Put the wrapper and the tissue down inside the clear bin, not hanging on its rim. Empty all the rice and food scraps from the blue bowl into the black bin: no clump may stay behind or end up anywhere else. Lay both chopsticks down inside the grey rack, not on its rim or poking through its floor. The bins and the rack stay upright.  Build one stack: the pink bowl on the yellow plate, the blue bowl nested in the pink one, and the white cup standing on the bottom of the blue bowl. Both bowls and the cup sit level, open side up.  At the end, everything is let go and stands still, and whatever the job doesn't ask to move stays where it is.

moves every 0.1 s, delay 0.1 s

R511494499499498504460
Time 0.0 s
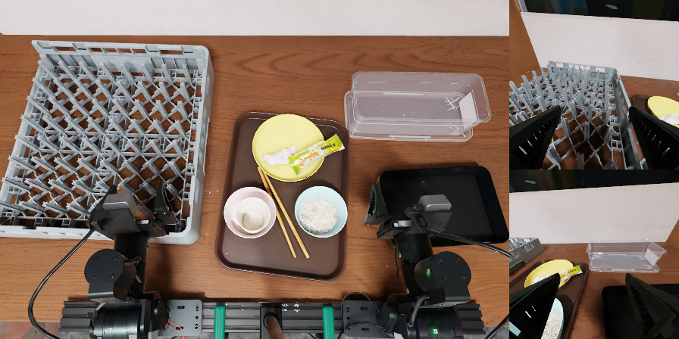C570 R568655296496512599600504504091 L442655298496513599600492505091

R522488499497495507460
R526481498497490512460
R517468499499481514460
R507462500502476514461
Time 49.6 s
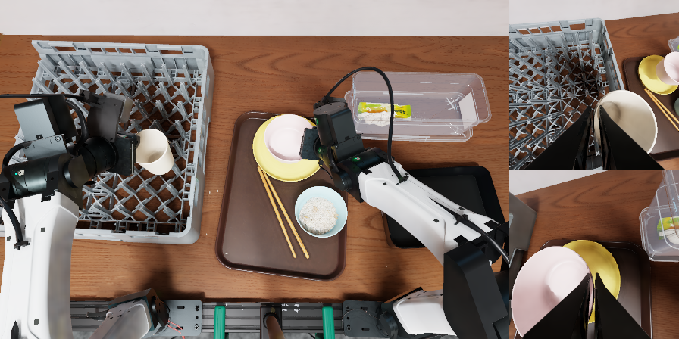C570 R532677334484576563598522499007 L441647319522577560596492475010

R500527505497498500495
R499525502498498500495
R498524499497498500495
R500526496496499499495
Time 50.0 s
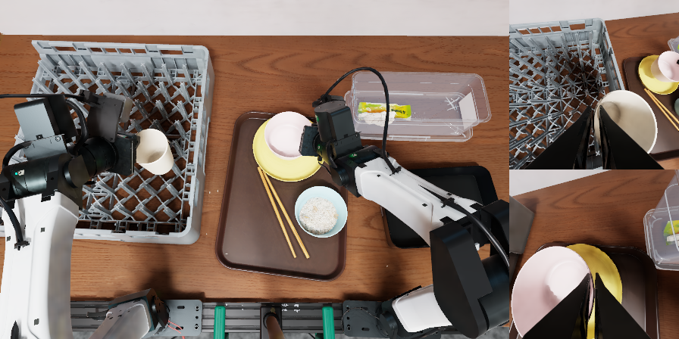C570 R532681338483574565597522501007 L441647319522577560596492475010

R500526494495499499495
R501526493496499499495
R501527493496499499495
R502530491495499499495
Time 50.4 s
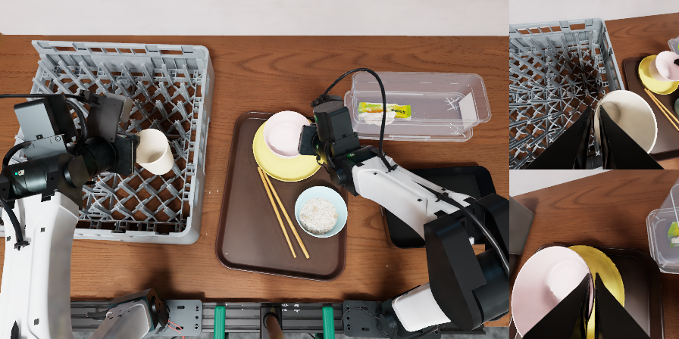C570 R532682339482573566597523501007 L441647319522577560596492475010

R503530489494499499495
R503528488494499499495
R502524489494499499495
R501523490494499499495
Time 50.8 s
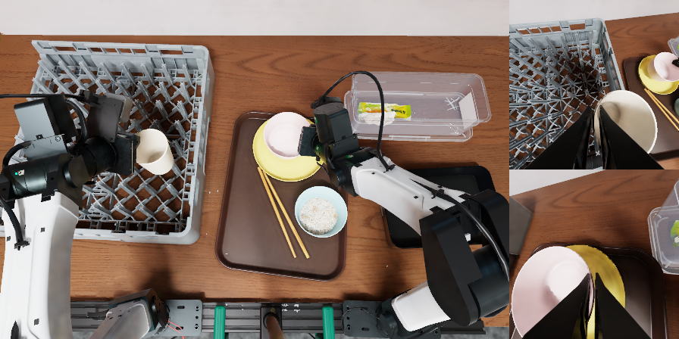C570 R532684339482573565597523501007 L441647319522577560596492475010

R502523490494499499495
R502523490494500499495
R502519491495500499495
R500511494
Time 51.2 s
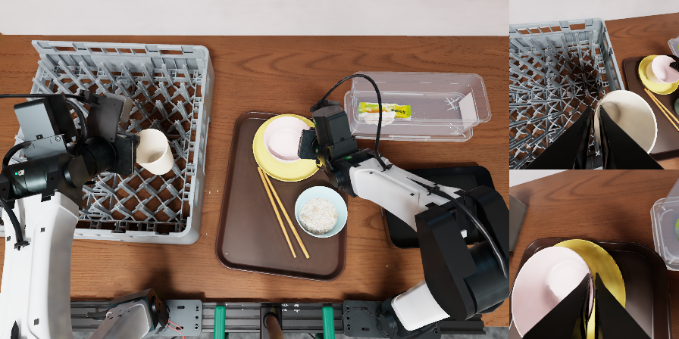C570 R533689337483577562598522501007 L441647319522577560596492475010

R499503498
hold
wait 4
R499501499500500500527
R499501499500500500527
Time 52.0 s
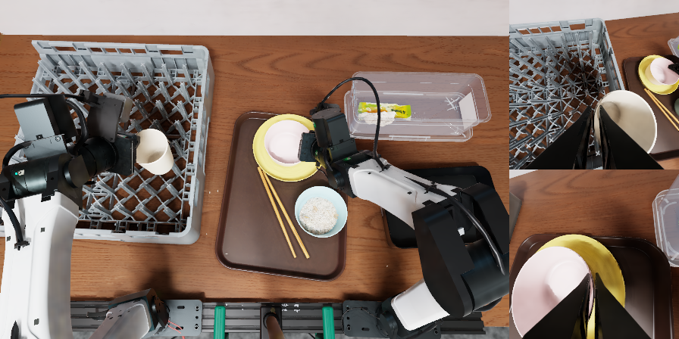C570 R533689337483577562598522501010 L441647319522577560596492475010

R500501499500500500518
hold
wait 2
R502490501
R505479501
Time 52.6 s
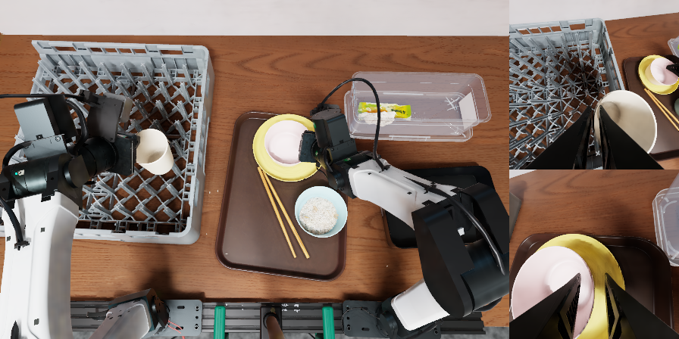C570 R533689336483577561598522500032 L441647319522577560596492475010

R507459502501500498500
R509434509505501498500
R501422503509503495500
R494424490511504490500
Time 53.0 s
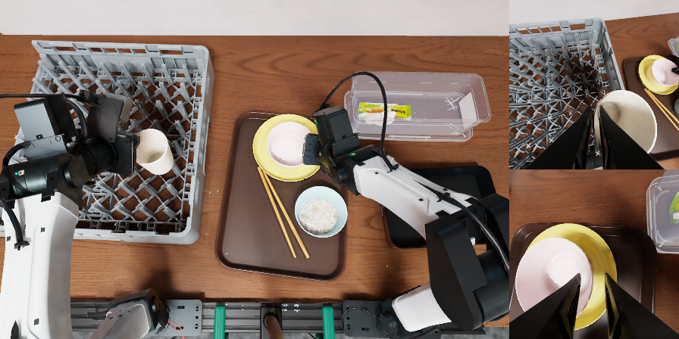C570 R535682332486583555598518498032 L441647319522577560596492475010

R488447477509505488500
R484463474509506488500
R489472476508508490500
R491475475508510490500
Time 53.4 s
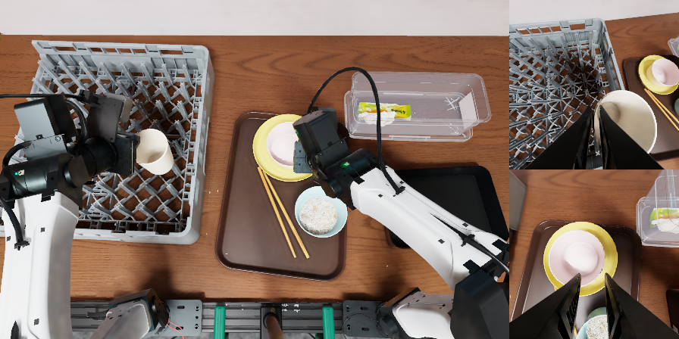C570 R529674320497584555600503500032 L441647319522577560596492475010

R490475473509510491500
R489474475510510492500
R488473476510510493500
R488471480511510495500
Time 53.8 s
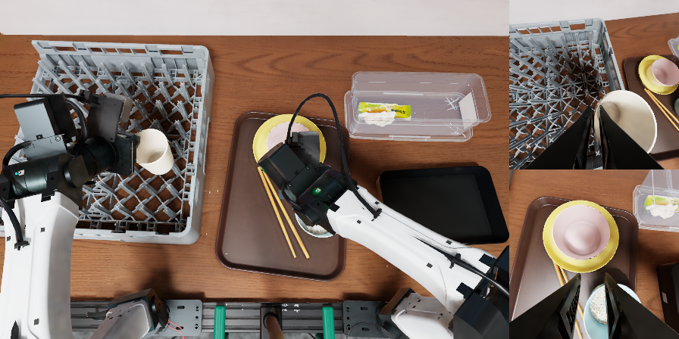C570 R524675307511584553599489496032 L441647319522577560596492475010

R487472484511509497500
R489477489510508497500
R492486494509508497500
R495493498508507497500
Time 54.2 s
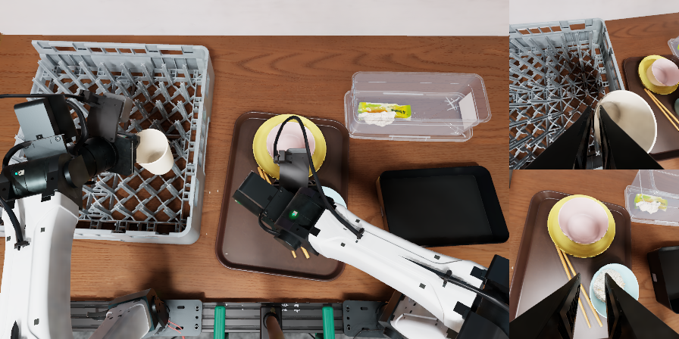C570 R520671300518581556598484491032 L441647319522577560596492475010

R497495499507505497500
R498494500507504498500
R498494501506503498500
R499495500505503497500
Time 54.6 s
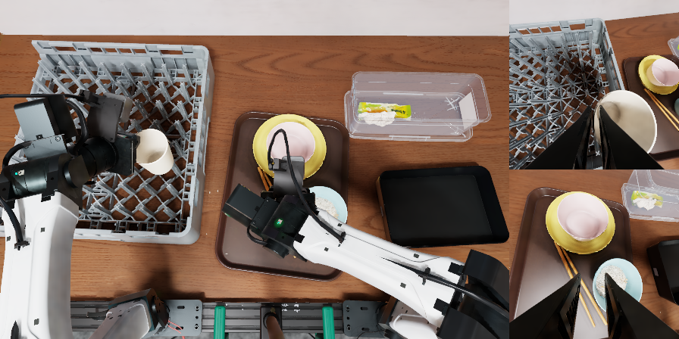C570 R519673298522580557598482488032 L441647319522577560596492475010

R500496499505503496500
R499496499505502497500
R498493502505502498500
R500492503505501498500
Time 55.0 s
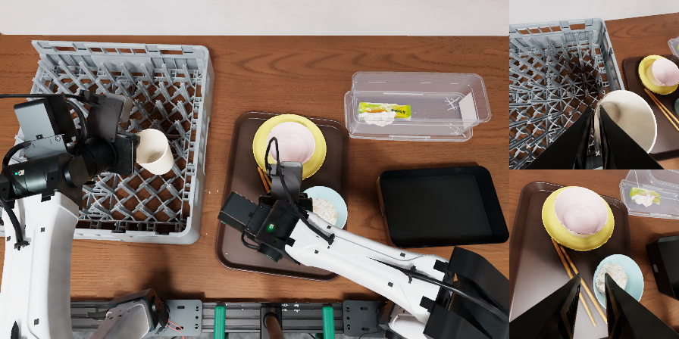C570 R519675296525579556597479486032 L441647319522577560596492475010

R500491504505501498500
R499490505505500498500
R499490505504500498500
R499490505504500498500
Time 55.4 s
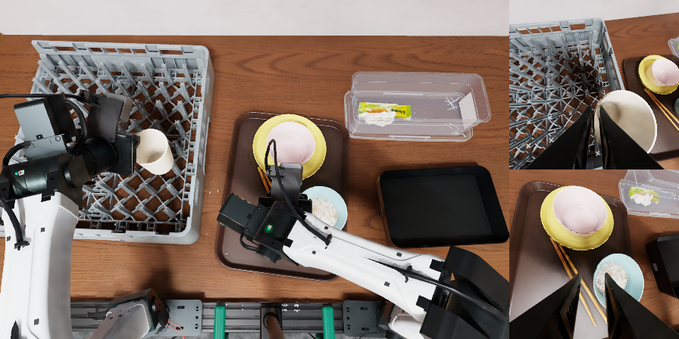C570 R520676296526578556596478485032 L441647319522577560596492475010

R498490505504500500500
R497492504503500501500
R499495502
R499496501
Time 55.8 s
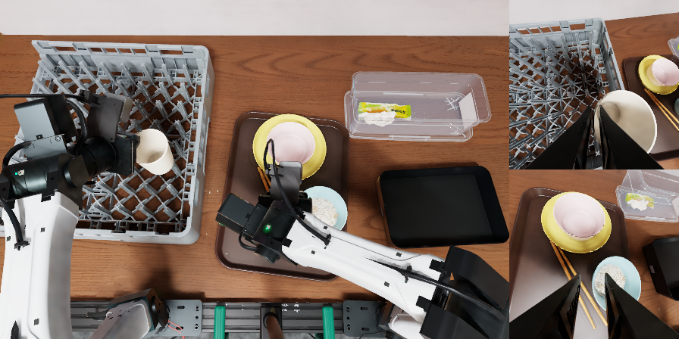C570 R520674297527576559596478484032 L441647319522577560596492475010

R499498500
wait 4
R504514499
R509528499
R513531497
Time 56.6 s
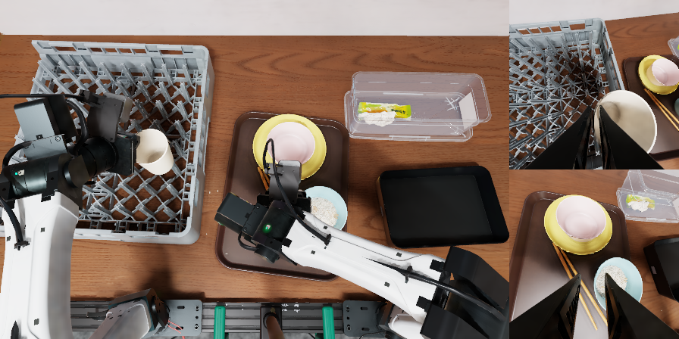C570 R519675298526576560597480484032 L441647319522577560596492475010

R518537495497500495500
R517541496498499496500
R518540496497499495500
R520534495496500493500
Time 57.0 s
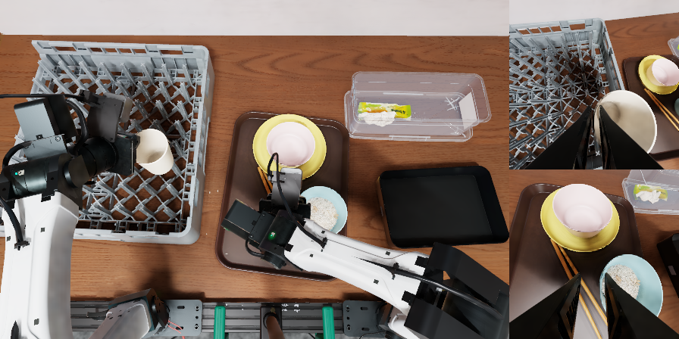C570 R520685297523575561597483484032 L441647319522577560596492475010

R516523497496500494500
R514517498497500495500
R513514498497500495500
R513513498497500495500
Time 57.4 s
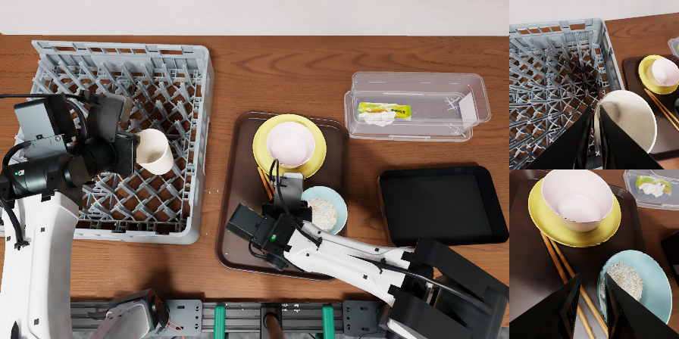C570 R521687297524576561597482484032 L441647319522577560596492475010

R513513498497500495500
R513513498497500495500
R510510498497500496500
R505505499
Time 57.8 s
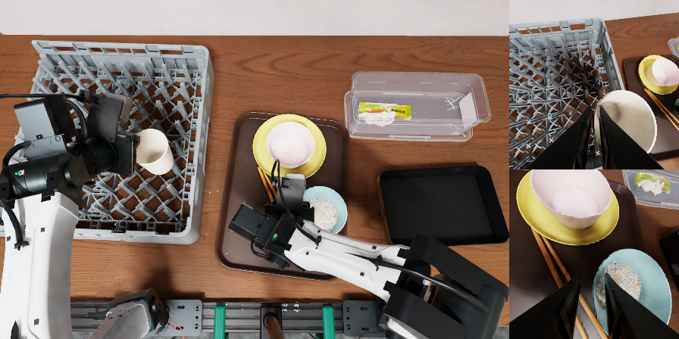C570 R523690296526576560597479484032 L441647319522577560596492475010

R502502499499500499468
R501502499500500500468
R500502499500500500490
R500501499500500500495
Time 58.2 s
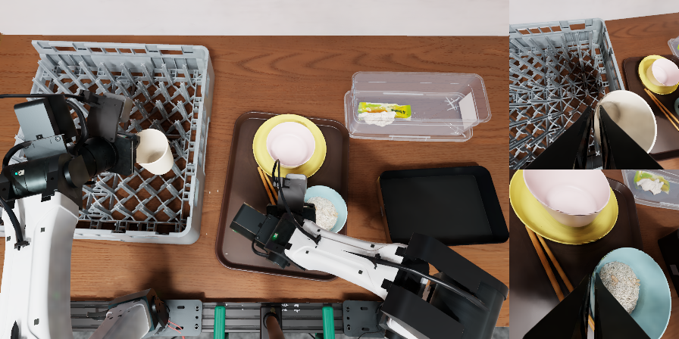C570 R524690296527576559596478485006 L441647319522577560596492475010

R500501499499500500495
R500501499499500500495
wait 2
R500496499
R500490499
R498477500
R497465501
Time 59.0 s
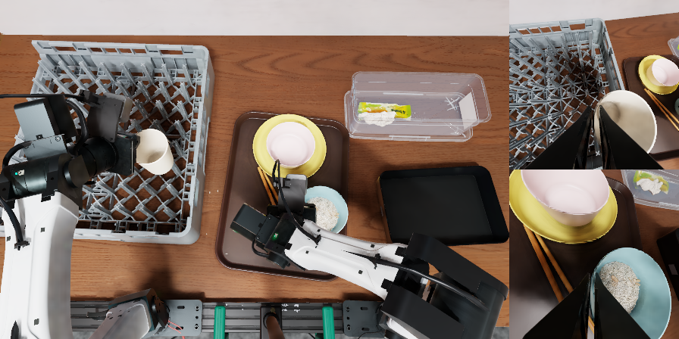C570 R526690295530576557595473485006 L441647319522577560596492475010

R493453505503500505495
R491444510506500508495
R492455510507500508495
R492469509506500507495
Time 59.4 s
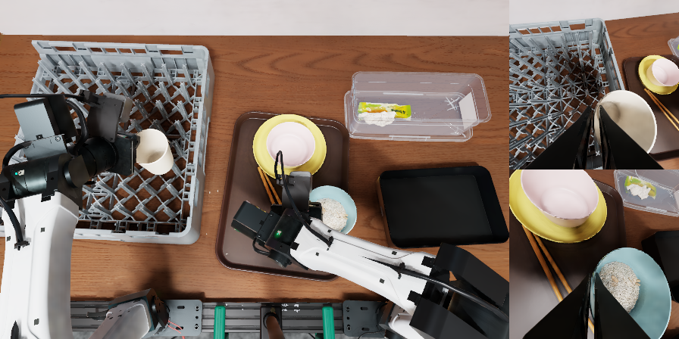C570 R527681294530577556595474486006 L441647319522577560596492475010

R493479507505500505495
R494481507504500504495
R493481507505500504495
R493481507505500504495
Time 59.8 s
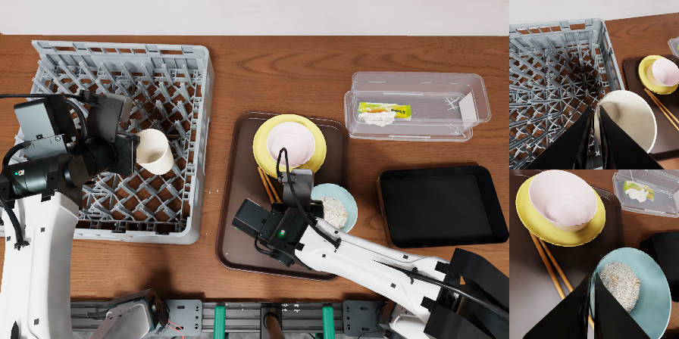C570 R527680294529577556596475485006 L441647319522577560596492475010

R494483507504500504495
R497488505503500502495
R500494503
R501498502
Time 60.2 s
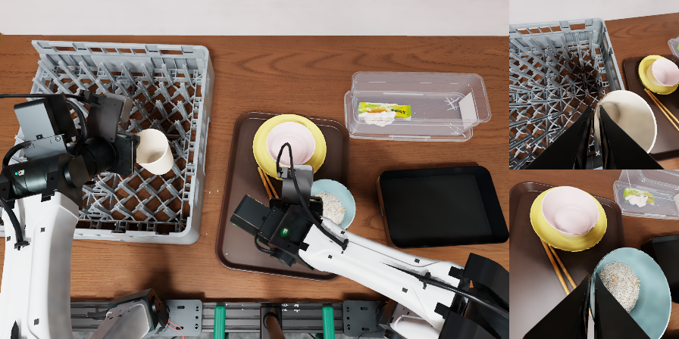C570 R525676296526577558597479485006 L441647319522577560596492475010

R501498501
R500499501
hold
hold
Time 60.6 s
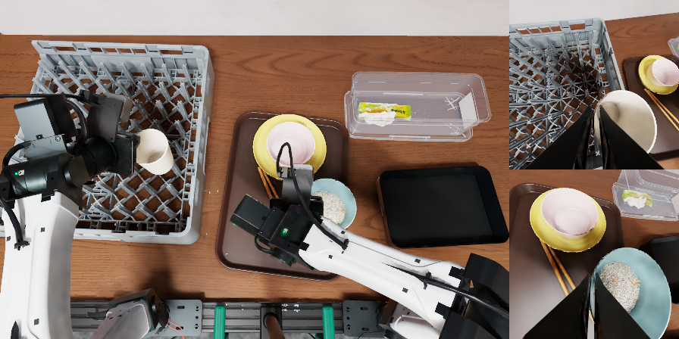C570 R525676296527576559596478485006 L441647319522577560596492475010

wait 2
R509494502500501504495
R518486504500502508495
R534478504500504514495
R543479503498503518495
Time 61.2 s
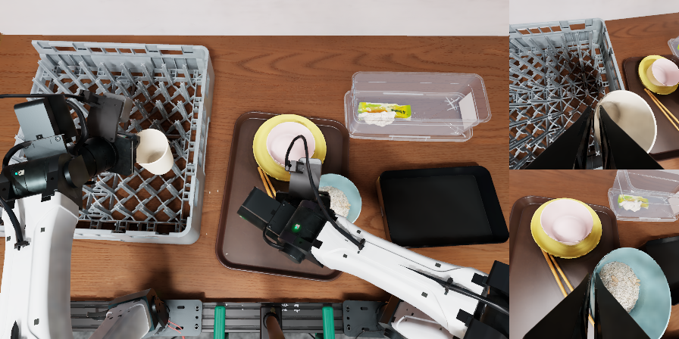C570 R529670298524576560597484481006 L441647319522577560596492475010

R543486500496502518495
R536493499494500518495
R524502496493497514495
R522506497493496516495
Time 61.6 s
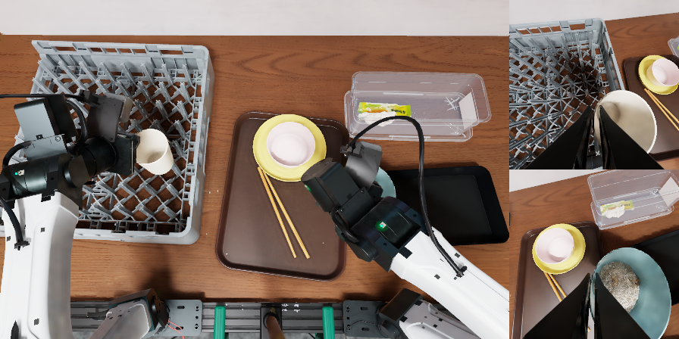C570 R545660301515577562595506470006 L441647319522577560596492475010

R523506498493496519495
R516507497494495516495
R513508498495494519495
R515510500495494522495
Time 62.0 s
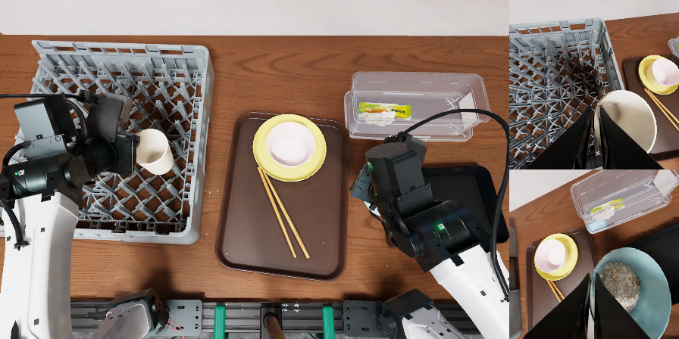C570 R558656303504579561591522465006 L441647319522577560596492475010

R510511499495494518495
R507511500497492521495
R510511503498493524495
R506511502499494520495
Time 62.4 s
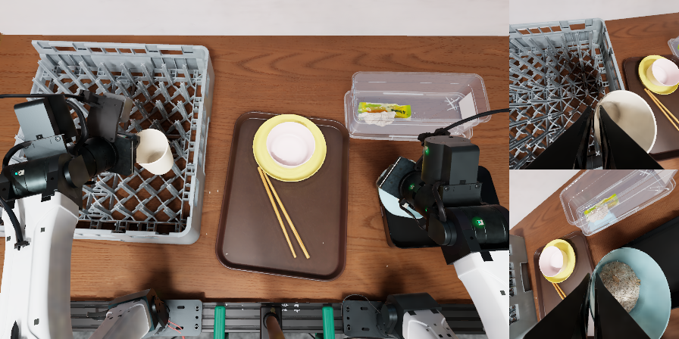C570 R571656304496579561583536458006 L441647319522577560596492475010

R504514503499492522495
R508515505500493526495
R504515504499494522495
R500511506502493524495
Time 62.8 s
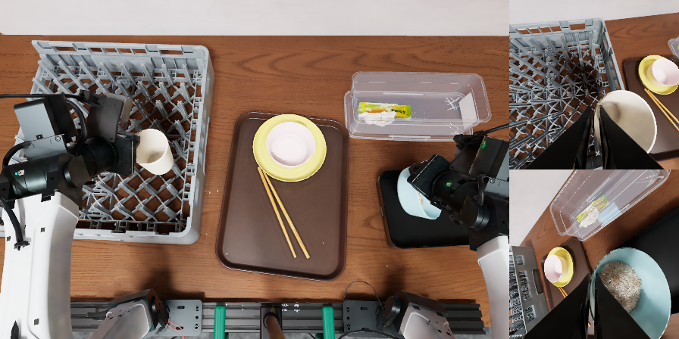C570 R579659304487579560575547454006 L441647319522577560596492475010

R503508508504494527495
R507507507503497530495
R503502508505497531495
R500495509508498531495
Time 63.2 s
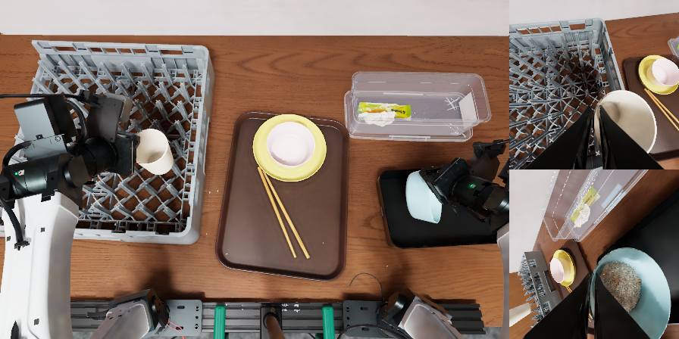C570 R586664304473576559561561450006 L441647319522577560596492475010

R501494509508499532495
R501496507508500533495
R503496507508501532495
R505497506509501532495
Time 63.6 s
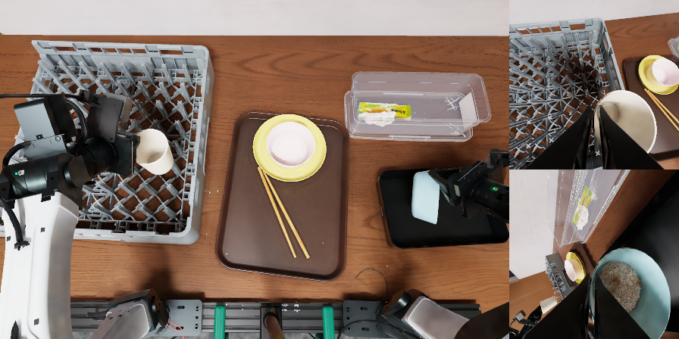C570 R592667304457565563537576447006 L441647319522577560596492475010

R507497506509502532495
R508495506510503532495
R509491507510504531495
R511489507511505530495
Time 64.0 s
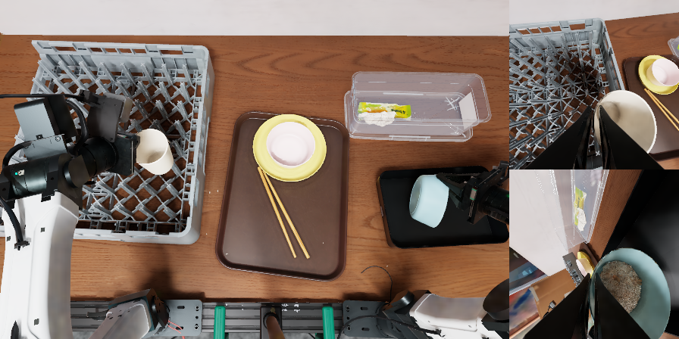C570 R597670304447554565515582444006 L441647319522577560596492475010

R514488507512506529495
R509489508512505522495
R509490508512505519495
R508490507511506519495
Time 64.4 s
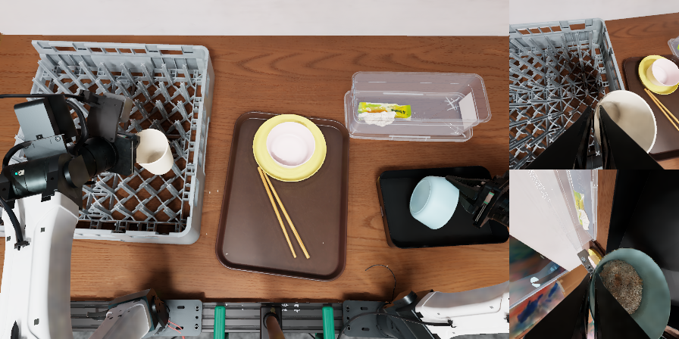C570 R601669303438539568491583445006 L441647319522577560596492475010

R511493507510507519495
R509494507510507515495
R508494507510506513495
R508495506508507514495
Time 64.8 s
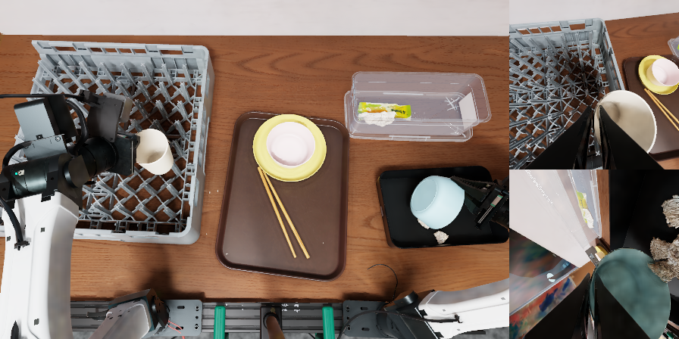C570 R603669302436529571479582447006 L441647319522577560596492475010

R510498506508507515495
R511499506507508515495
R510499507508507510495
R508498508508507507495
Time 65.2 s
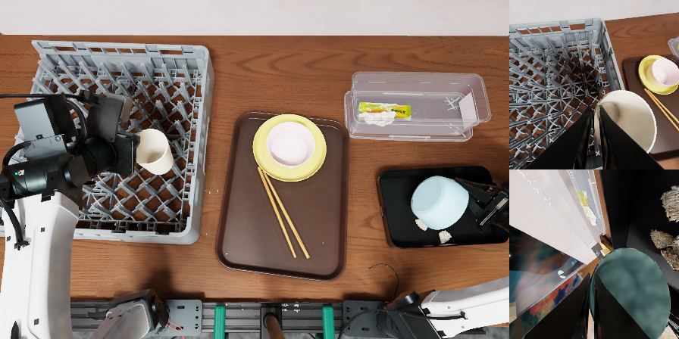C570 R605669301435522572469580448006 L441647319522577560596492475010

R505497508507506505495
R504497507505506506495
R504498507504506507495
R504498507504506507495
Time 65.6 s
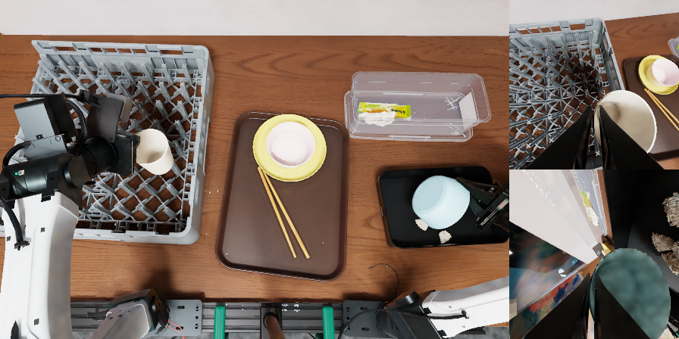C570 R605669302435520573470581450006 L441647319522577560596492475010

R503498506504506506495
R503497505503505505495
R501497503502504503495
R500499501501502502495
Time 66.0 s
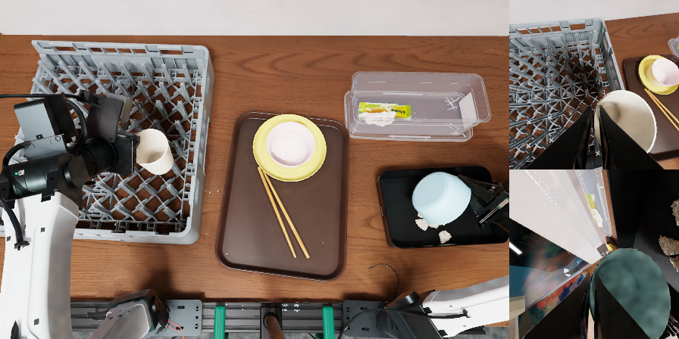C570 R607668303438515577464582455006 L441647319522577560596492475010

hold
R498502499
R498502498
R498502499
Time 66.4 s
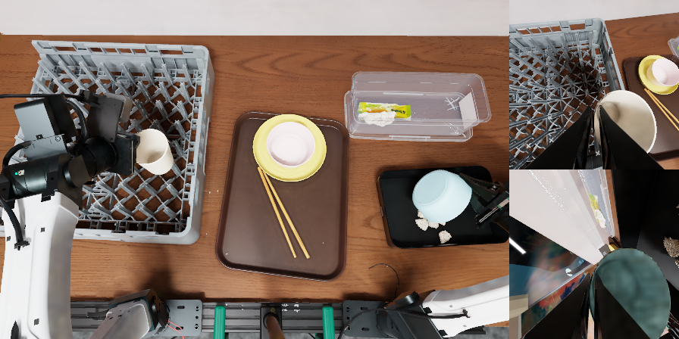C570 R607668304438514578463582456006 L441647319522577560596492475010

hold
hold
hold
hold
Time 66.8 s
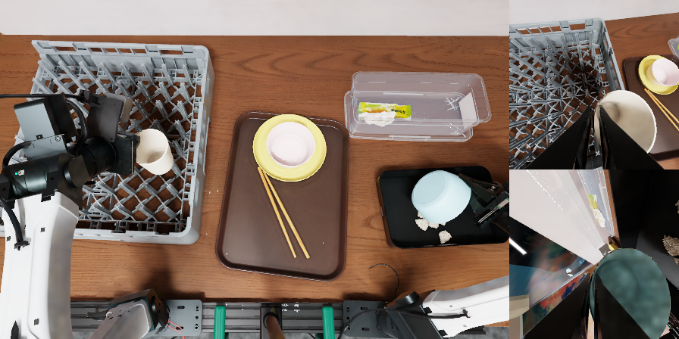C570 R606668303438514578462581456006 L441647319522577560596492475010

R499490500499499496495
R498480500499498492495
R491466502498496485495
R484455504498494478495
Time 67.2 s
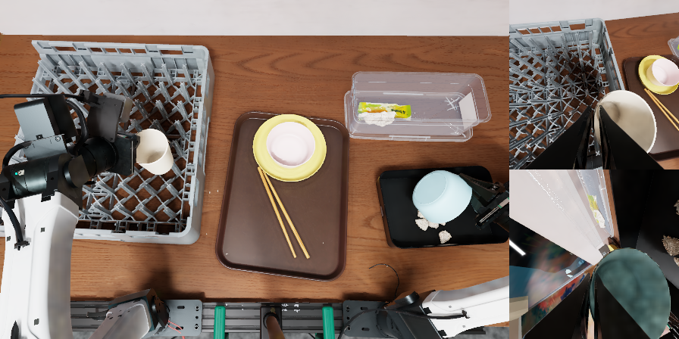C570 R607666304439518577467583455006 L441647319522577560596492475010

R471459508497494477495
R461470510495494480495
R464483507492496489495
R464491507490498491495
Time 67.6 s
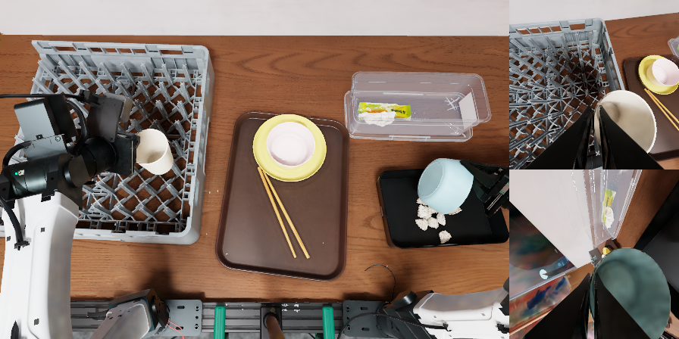C570 R600655307441531574493590456006 L441647319522577560596492475010

R463496509492499489495
R458495509493499487495
R458494509493500487495
R459496510493500486495
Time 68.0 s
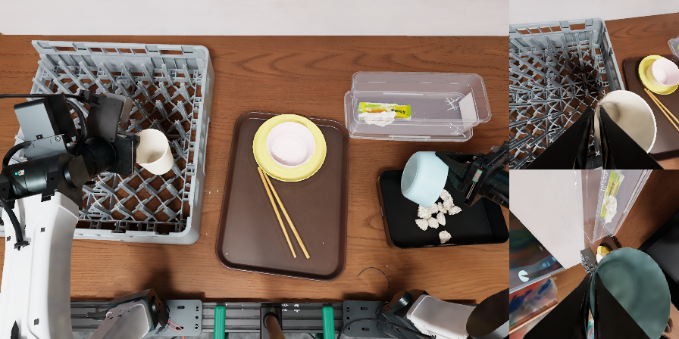C570 R587654311443543570509588454006 L441647319522577560596492475010

R463498510493501486495
R465499511494502484495
R466498512495502482495
R469498511496502482495
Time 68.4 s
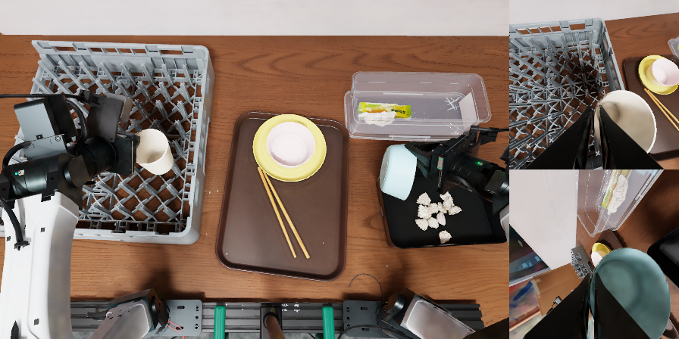C570 R572653315446554565524584451006 L441647319522577560596492475010

R471497512498503481495
R472494515500503479495
R475490516501503479495
R476485519503503478495
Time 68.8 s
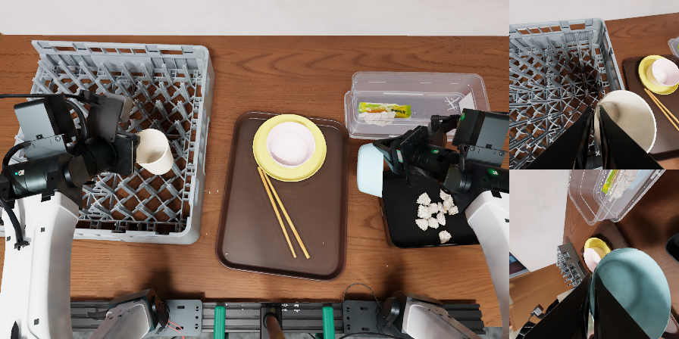C570 R558657318452566558540575447006 L441647319522577560596492475010

R476481523505502478495
R477485522504502479495
R477488521503503479495
R475486522504503478495
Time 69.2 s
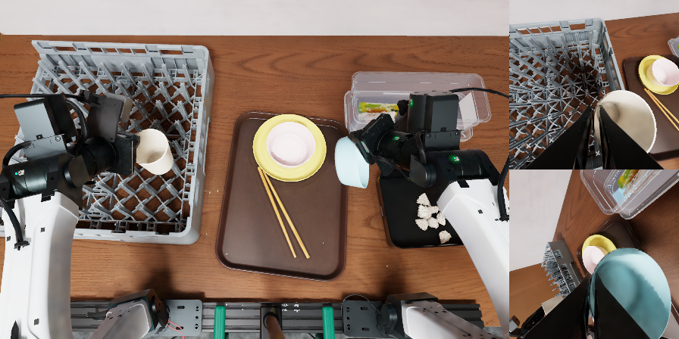C570 R547655322462574555556566450006 L441647319522577560596492475010

R476484522505502479495
R475483523505502479495
R473484524505502478495
R474484523506501480495
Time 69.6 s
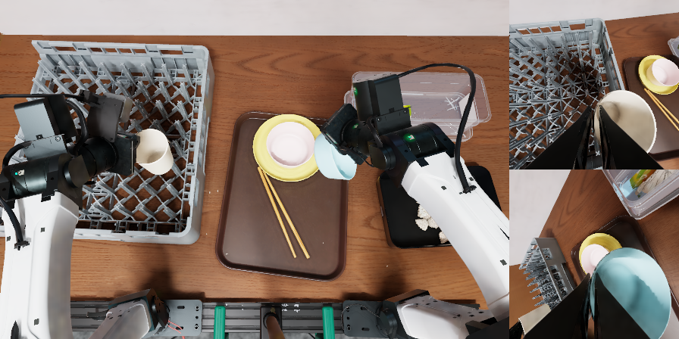C570 R535656326475582551570552451006 L441647319522577560596492475010

R474487523507501479495
R474488523507500478495
R479488520507501481495
R479494520507500480495
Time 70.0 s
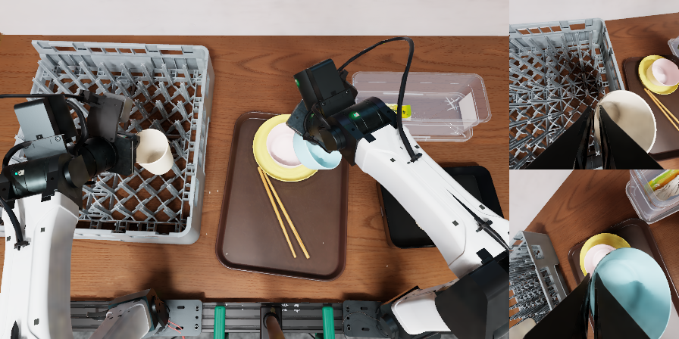C570 R522658332490587549582534455006 L441647319522577560596492475010

R478497520507499477495
R483495518508499482496
R485501516507498481495
R486504515507498478495
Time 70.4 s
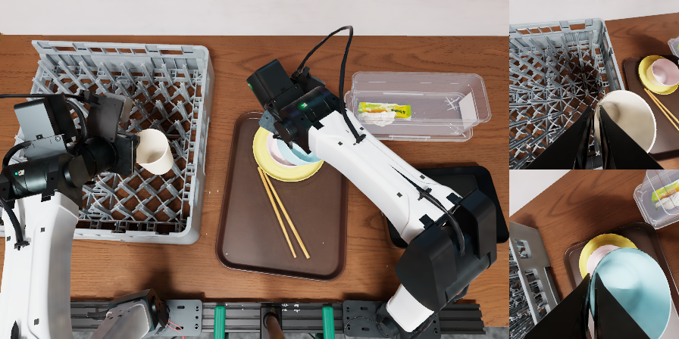C570 R516663335503588547588520457006 L441647319522577560596492475010

R485510518507497476495
R485517513506495475496
R491517512506495477495
R496512512507495479495
